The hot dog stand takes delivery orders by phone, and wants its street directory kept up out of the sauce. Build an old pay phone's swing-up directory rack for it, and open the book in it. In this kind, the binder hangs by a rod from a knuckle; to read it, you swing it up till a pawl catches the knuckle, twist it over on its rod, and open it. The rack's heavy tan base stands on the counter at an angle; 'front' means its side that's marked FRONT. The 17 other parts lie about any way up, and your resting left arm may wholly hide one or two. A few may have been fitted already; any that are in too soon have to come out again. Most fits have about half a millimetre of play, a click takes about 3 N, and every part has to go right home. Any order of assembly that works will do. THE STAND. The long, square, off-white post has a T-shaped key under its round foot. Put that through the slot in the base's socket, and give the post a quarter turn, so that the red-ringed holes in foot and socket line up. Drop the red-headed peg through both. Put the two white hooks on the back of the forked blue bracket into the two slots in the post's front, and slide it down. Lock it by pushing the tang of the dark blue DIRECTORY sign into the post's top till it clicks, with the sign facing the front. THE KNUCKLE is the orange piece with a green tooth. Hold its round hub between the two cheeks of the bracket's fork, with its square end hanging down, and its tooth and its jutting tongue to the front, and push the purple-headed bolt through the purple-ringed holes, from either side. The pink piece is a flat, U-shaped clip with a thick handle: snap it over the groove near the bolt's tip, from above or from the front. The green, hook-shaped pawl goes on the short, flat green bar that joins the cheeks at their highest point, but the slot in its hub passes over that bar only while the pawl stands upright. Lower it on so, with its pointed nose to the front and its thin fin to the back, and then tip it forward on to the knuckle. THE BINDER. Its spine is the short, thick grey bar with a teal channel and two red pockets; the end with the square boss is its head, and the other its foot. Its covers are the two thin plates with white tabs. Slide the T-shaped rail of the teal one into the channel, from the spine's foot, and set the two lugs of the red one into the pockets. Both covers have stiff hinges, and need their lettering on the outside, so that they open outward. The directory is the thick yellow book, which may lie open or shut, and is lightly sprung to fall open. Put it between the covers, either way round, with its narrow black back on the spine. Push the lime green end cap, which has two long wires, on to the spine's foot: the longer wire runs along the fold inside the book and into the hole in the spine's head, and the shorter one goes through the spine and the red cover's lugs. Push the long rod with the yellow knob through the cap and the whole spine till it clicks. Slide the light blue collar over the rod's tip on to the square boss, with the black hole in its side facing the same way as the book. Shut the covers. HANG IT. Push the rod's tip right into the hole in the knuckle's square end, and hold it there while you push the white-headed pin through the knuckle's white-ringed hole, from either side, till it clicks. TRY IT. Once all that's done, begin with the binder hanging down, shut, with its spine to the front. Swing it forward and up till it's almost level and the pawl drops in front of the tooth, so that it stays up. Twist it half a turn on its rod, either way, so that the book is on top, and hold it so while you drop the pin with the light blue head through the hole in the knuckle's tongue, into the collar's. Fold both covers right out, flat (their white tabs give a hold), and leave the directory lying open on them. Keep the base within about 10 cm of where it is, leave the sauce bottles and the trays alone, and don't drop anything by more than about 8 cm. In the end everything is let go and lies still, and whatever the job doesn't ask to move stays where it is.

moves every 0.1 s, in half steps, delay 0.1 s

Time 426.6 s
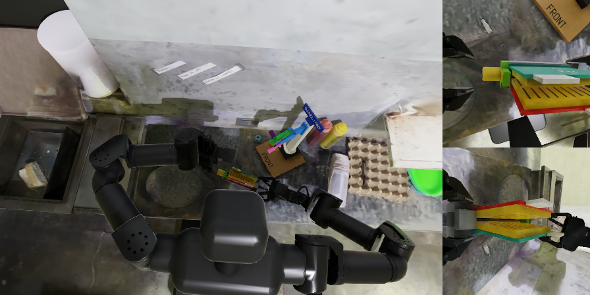C570 R540787310418543537535486593048e635715238 L495778325521596481467488406041e410708305

R484488500520482493490 L482496498495498476500
R487488503515484495490 L479500501496496483500
R490486508518486494490 L480502497494498480500
R486486505523482491490 L479500495494498474500
R486488505516484494490 L476504498496496483500
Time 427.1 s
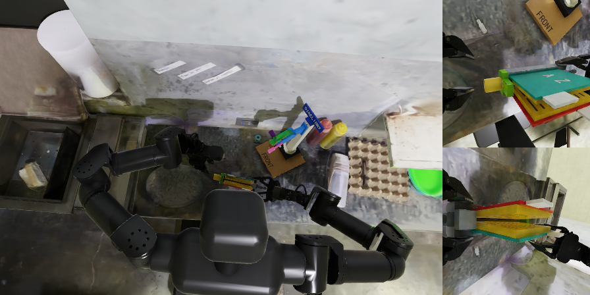C570 R536785309415543532521471594048e634716239 L490777325539589478466491406041e399710296

R486486507516484494490 L481506493496496483500
R484486506522482493490 L482506489493498476500
R486486507517486496490 L477510494494496484500
R488488505516486494490 L480512491496496483500
R486486507523480491490 L482510488495498476500
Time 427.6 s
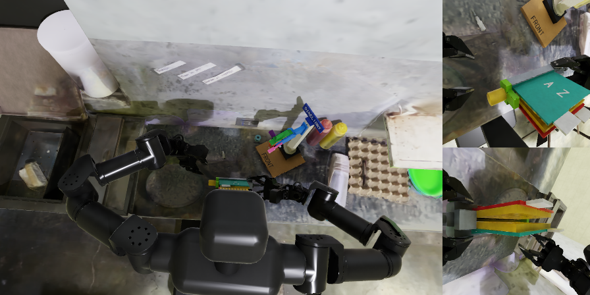C570 R532782309413543525504457590048e633718241 L485778324554580476467493406041e391711286

R486486507518484494490 L480514491494496484500
R486486509518486494490 L484514488494496482500
R486488507521482491490 L485512484495498476500
R486486505515486495490 L480516487495496485500
R486486507517486496490 L485518486494498482500
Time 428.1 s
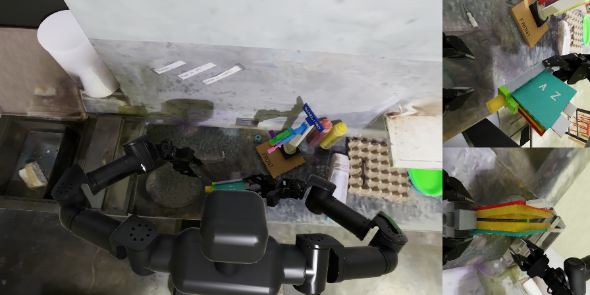C570 R528779308413546518486443581048e632720244 L481780321569568474469496405041e386712278

R484488506522482493490 L488516483493498476500
R487486509518486494490 L485522484494496484500
R487486509516486494490 L490522481494496482500
R484486506521482491490 L494518480493498476500
R486486507517486496490 L492522482494498484500
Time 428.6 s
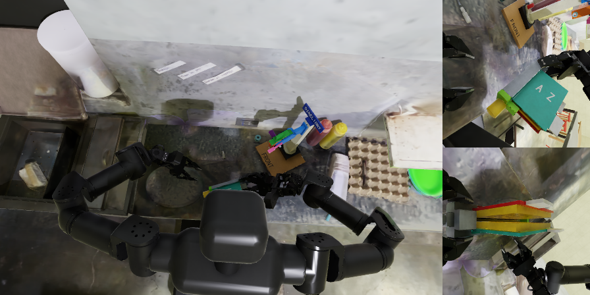C570 R525777308414549511470432567048e631722248 L479783318581552474470498404041e385714275

R486484507517486496490 L503520480494500482500
R484486508520482493490 L514516477494500474500
R486486509518486494490 L510520478494500482500
R486484509518486494490 L517518479494500480500
R484484506522480493490 L529512482494498474500
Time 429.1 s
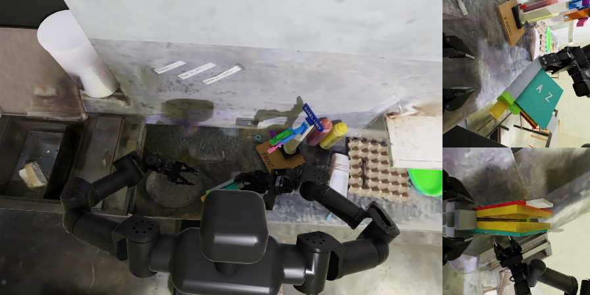C570 R521774308415553506457425550048e629724252 L477787314589537474473499404041e387720273

R484484508517486496490 L525516481494500482500
R485486511518486494490 L513510487496502493500
R482484508523480491490 L511500497
R475478508527476492490 L511498497
R477480509527476490490 L511498497
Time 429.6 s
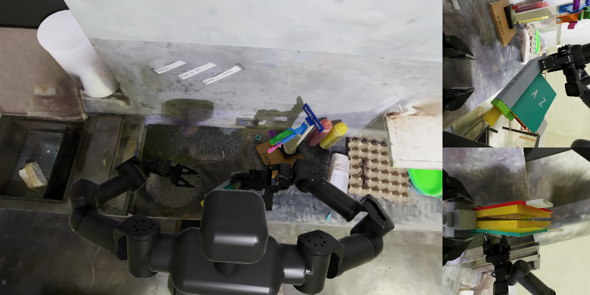C570 R517771308419558501444422526048e626725259 L479789312593528475474499404041e390725274

R477480509527476490490 L511498497
R477480509527476492490 L509498498
R475480508527476492490 L504500499
R477480509527476492490
R475480508527476492490
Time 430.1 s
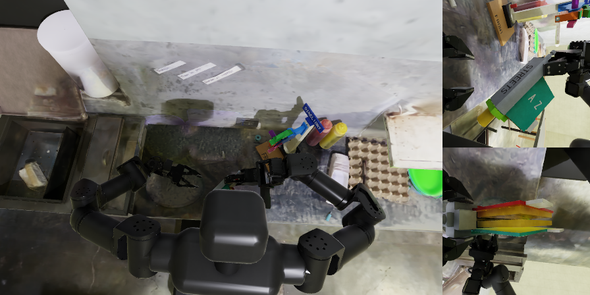C570 R511767308425566497434425492048e621726268 L481789312593527474473499404041e390726274

R475480508525478490490
R475480508525478492490
R475478508527476492490
R475480508527476490490
R473480508527476492490
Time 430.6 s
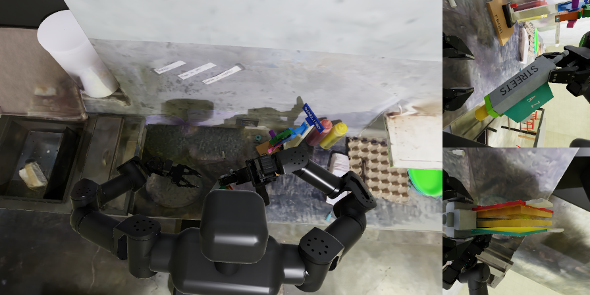C570 R506764308433574497433437460048e614725278 L481789312593527474473499404041e390726274

R473480508527476492490
R475480508527476490490
R475478508527476490490
R475480508525478492490
R484486508515488495490
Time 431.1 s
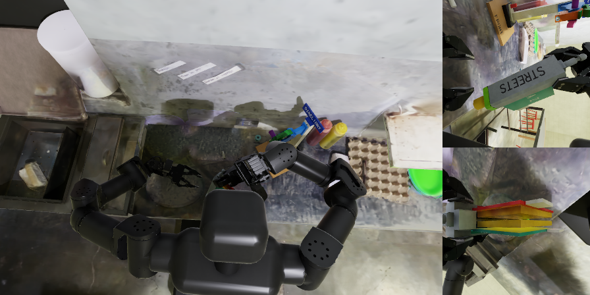C570 R500760308440580500441456432048e606721289 L481789312593527474473499404041e390726274

R484488506513488497490
R484488506516484494490
R480484506515486495490
R484486506515488495490
R486490505515488495490
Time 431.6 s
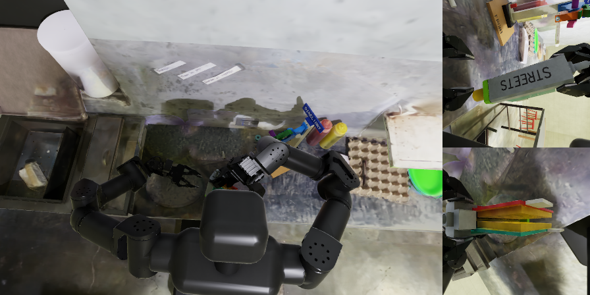C570 R497757309444583503450470419048e600718295 L481789312593527474473499404041e390726274

R485488505514488495490
R486488505511490497490
R486490507511492498490
R488492505511492498490
R489490503509492498490
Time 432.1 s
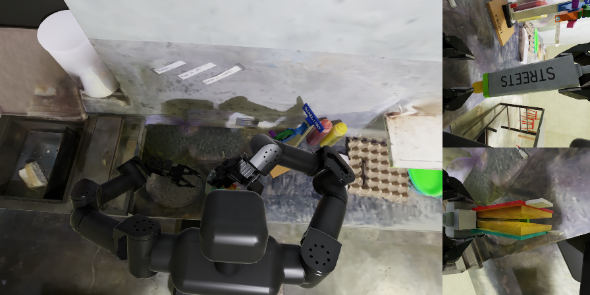C570 R495756309448585507458481411048e595715298 L481789312593527474473499404041e390726274

R489490503509492498490
R488490505509494498490
R488492505509496498490
R488492505509494498490e493474511
R489492503509492498490e493470513
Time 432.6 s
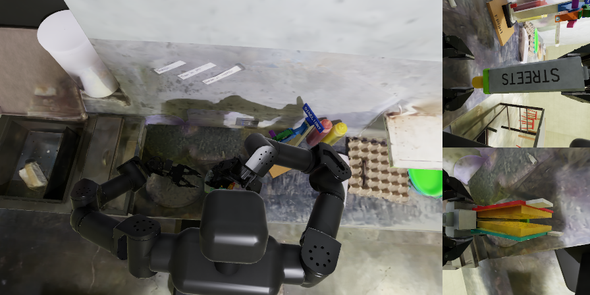C570 R493754309450586509465489407048e592712301 L481789312593527474473499404041e390726274

R490490506509494498490
R488492505509494498490
R489492503509492498490
R489490503509494498490
R493492504506498499490e497476505
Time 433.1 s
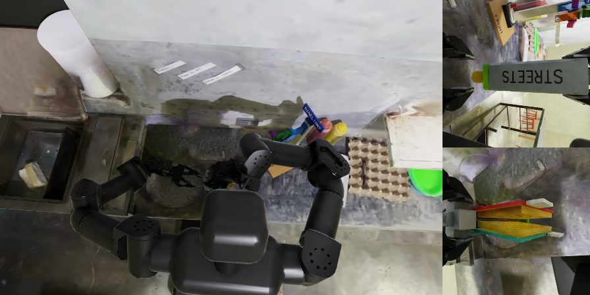C570 R491753309451587512472498404048e589708303 L481789312593527474473499404041e390726274

R495496505e503482503
R499498506
R497498505
R497496505
R497496505
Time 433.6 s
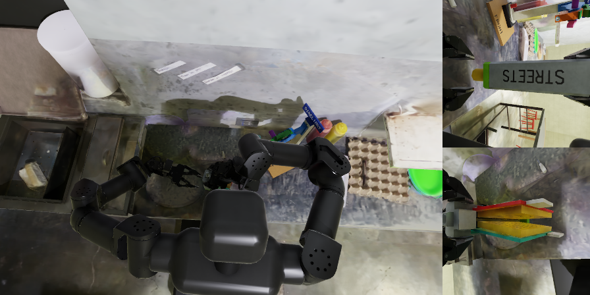C570 R490753309452587513474500404048e589705304 L481789312593527474473499404041e390726274

R499498504
hold
hold
hold
L512504495
L523506491
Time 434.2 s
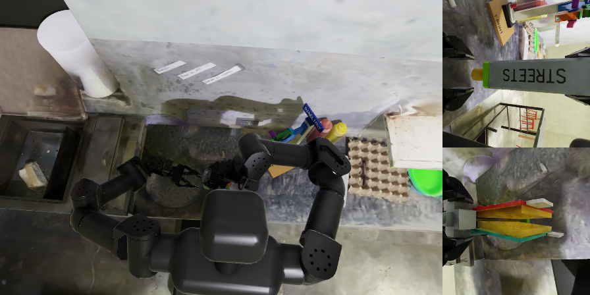C570 R490752310451586513473500404048e589705304 L481789312593527474473499404041e390726274

L530508487
L528510486500502498500
L519506490
L514506493
L514506495
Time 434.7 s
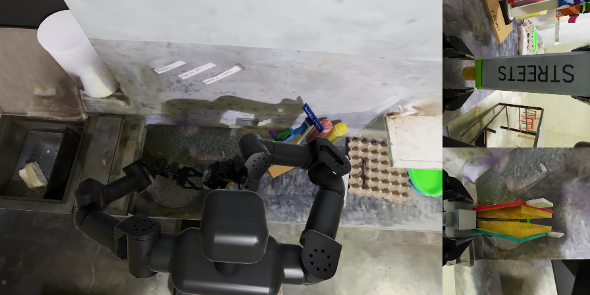C570 R490752310451586513473500404048e589705304 L487790310593526473472500404041e392728275

L518506492
L512504495
L510502494
L512504495
L514504493
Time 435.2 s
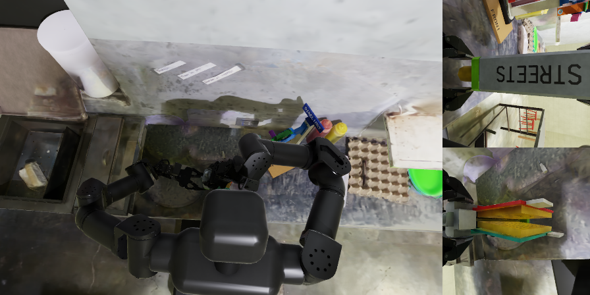C570 R490752310451586513473500404048e589705304 L490791309593526474473500404041e393729275

L512504493
L507504496
L503502497
L500502498500500500460
L500502498500500500460
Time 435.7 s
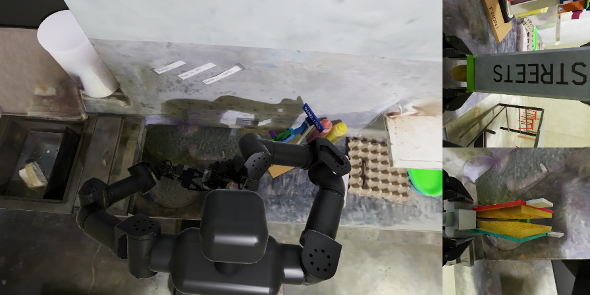C570 R490752310451586513473500404048e589705304 L492792309593526473472500404035e394730276

L500502498500500502471
L500502498500500502476
L498500500500500500475
L498500500500500500475
hold
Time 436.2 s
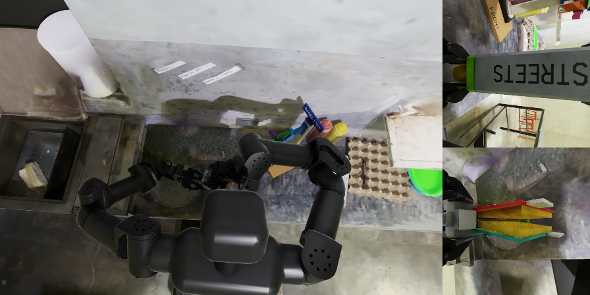C570 R490752310451586513473499404048e589705304 L492792309593526473473500404025e394730276

hold
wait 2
R498500500500500500516
R498500500500500500516
R500500500500500500514
R504504499499500498505 L501494504
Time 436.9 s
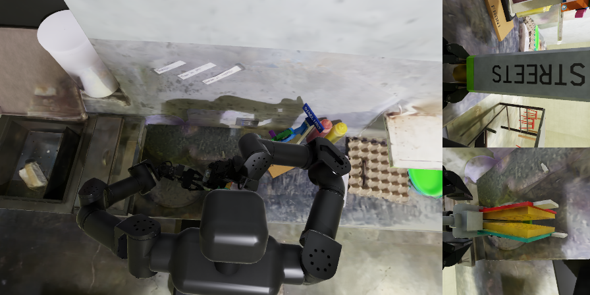C570 R490752310451586514473500404060e589705304 L492793308592527473472499404025e394730276

R502504499 L501494504
L499496504
hold
hold
hold
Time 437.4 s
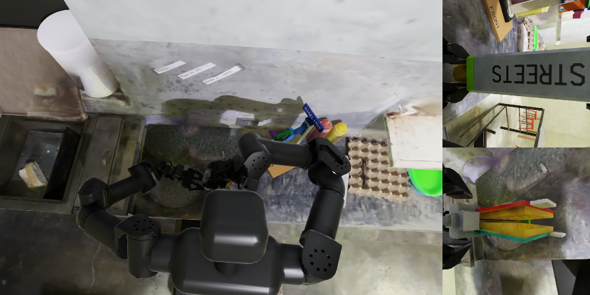C570 R490752310452586513472499404063e589703304 L492792308593526473472500404025e394730276

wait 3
R517472498e517476498
R544422490e546428490
R549406491e553414486
R527444500e531448489
R506484501
hold
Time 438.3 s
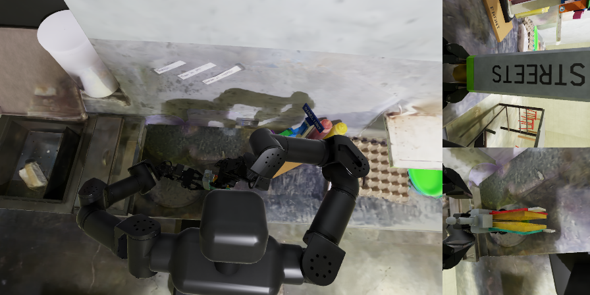C570 R497739308452587513472499404063e596692302 L492792308593526473472500404025e394730276

hold
hold
R498502491495500503500e504508499
R493506476484500508500e507520496
R485508453466504514500e512536493
R478506431446506520500e513554489
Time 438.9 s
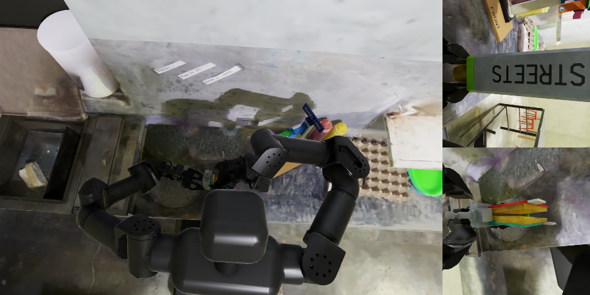C570 R496740304449586506473490404063e597695302 L492792308593526473472500404025e394730276

R470496421430510524500e517568481
R464480419418514532500e521580472
R462458429408518540500e526590461
R464438452399524544500e529596449
R470424489394530547500e527598439
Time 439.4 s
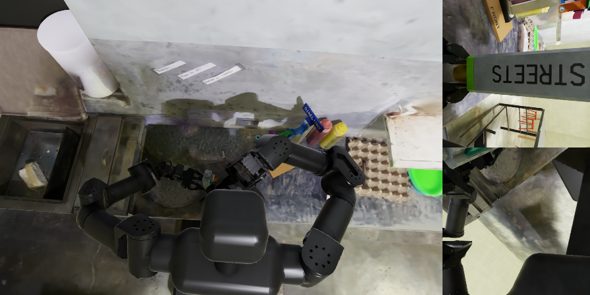C570 R487732284425554461477424439063e602713295 L492792308593526473472500404025e394730276

R482422533392536548500e526598426
R499434580387544549500e527592414
R523464625387552549500e529584404
R551510656390558546500e527574397
R578562673394564540500e526562391
